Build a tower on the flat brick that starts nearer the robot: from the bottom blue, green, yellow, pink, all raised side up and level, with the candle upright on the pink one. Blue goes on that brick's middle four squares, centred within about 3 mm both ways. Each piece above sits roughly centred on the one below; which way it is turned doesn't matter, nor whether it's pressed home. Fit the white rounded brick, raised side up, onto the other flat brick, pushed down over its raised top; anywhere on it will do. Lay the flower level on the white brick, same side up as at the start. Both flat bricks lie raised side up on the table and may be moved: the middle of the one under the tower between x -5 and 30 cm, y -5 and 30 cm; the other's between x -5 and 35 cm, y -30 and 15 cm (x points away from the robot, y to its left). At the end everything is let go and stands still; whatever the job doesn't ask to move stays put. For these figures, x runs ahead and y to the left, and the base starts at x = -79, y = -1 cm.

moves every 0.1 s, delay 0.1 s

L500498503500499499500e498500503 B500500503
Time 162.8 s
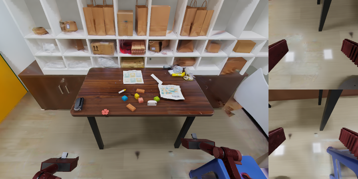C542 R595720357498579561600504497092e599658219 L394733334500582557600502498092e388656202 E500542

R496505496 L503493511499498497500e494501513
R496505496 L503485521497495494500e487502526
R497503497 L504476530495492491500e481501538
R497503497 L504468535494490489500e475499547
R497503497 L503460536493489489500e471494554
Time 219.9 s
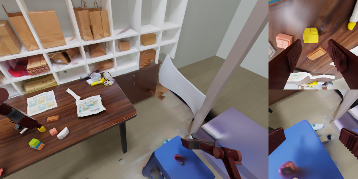C543 R597717355498579561600504498092e604655217 L365664349511596524410499544044e382641261 E500542

L501502499
hold
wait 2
L503504501
L505508502
L503510502
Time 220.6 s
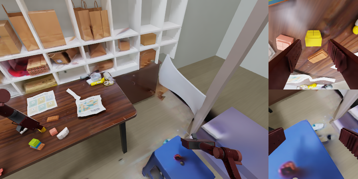C543 R597717355498579561600504498092e604655217 L366666349512597524410500544044e385642260 E500542

L501510501e513503500
L500509500e514503500
L502509500
L500509500
L500509500
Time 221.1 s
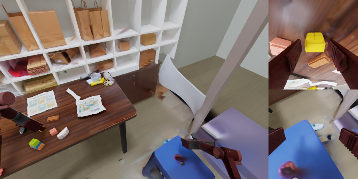C543 R597717355498579561600504498092e604655217 L367671349511597523410500543044e388643260 E500542

L500507500
L500505500e509502500
L500503500e510501502
hold
L500501500500499500482
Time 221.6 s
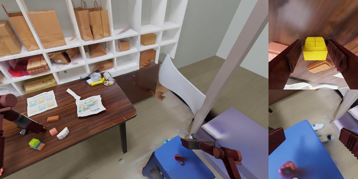C543 R597717355498579561600504498092e604655217 L367673349511597523410500543044e390644259 E500542

L500500500500499500482
L500500500500500500493
L500500500500500500495
L500500500500500500495
L500500500500500500495
L500497500500500500505
L500494500
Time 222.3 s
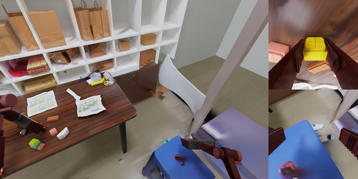C543 R597717355498579561600504498092e604655217 L367673349511597523410500543031e391644260 E500542

L500491500
L500488501
L500488499499505506500
L500489498497509512500
L499490496496510514500
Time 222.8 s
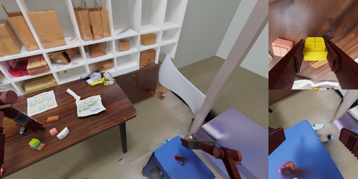C543 R597717355498579561600504498092e604655217 L367668349505598521413494549031e390643261 E500542

L499491494496510514500
L499492492496510514500
L498493491495510515500
L499493491495510515500
L499493491496510514500
